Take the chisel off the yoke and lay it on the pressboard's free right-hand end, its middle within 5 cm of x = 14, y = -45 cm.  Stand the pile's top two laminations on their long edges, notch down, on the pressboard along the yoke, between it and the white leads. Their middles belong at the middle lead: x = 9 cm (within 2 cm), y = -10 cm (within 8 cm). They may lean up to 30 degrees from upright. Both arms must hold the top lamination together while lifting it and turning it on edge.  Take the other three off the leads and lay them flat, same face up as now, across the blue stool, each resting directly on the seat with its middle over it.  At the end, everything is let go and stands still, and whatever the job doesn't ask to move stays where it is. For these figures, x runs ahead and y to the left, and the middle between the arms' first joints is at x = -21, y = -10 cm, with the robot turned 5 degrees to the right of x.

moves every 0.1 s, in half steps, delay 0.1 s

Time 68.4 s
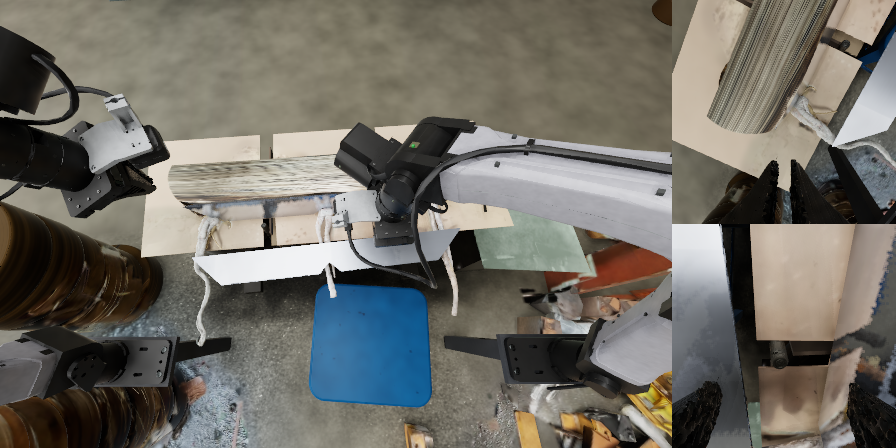C570 R516629292501600510487490599076 L428594299521595525549512414011

R431512418486506498500
R475506453489508498500
R496502480491510498500
R504502484494508497500
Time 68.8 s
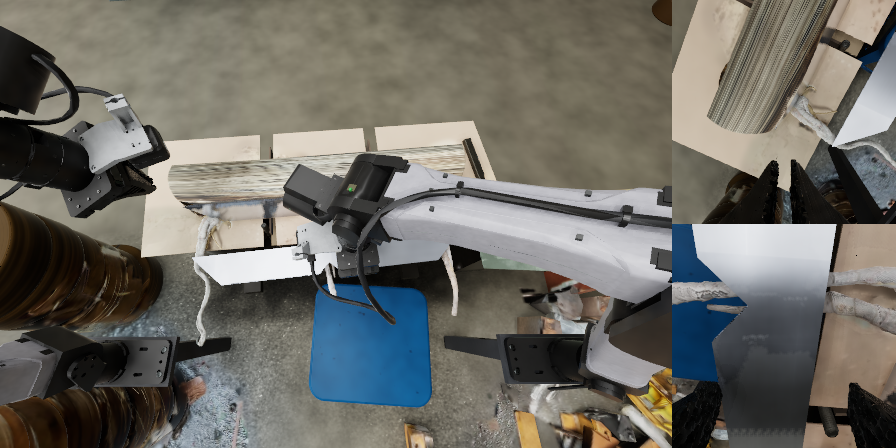C570 R507630283501600506486494599076 L428594299521595525549512414011

R502502486494508497500
R502504486494506497500
R501504487496506499500
R501504487496504499500
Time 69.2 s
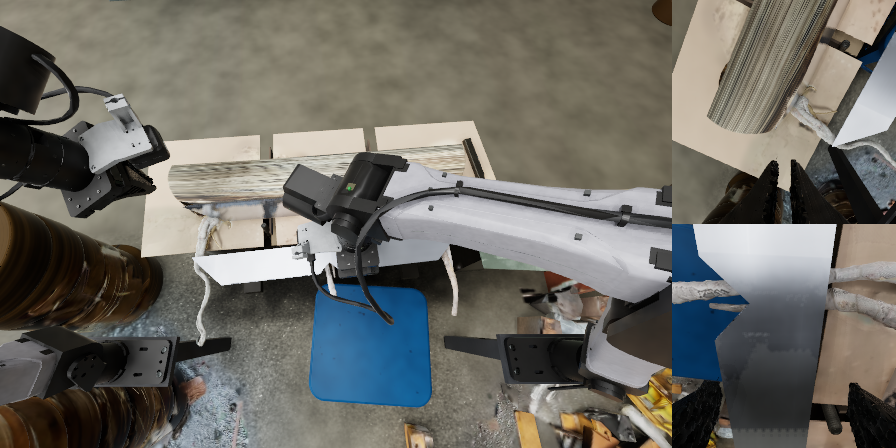C570 R507630283502600505488495599076 L428594299521595525549512414011

R501502490
R503502494
R501502496
hold
